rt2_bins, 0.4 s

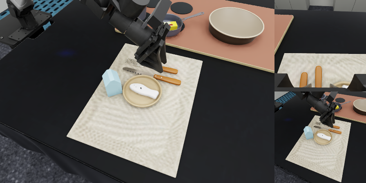R 640 -76 73, 83 4 -55, 6 -100 1, 38. Camera 731 -447 468, -25 52 -82, 92 40 -2

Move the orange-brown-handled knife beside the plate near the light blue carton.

0 142 129 114 129 129 130 125
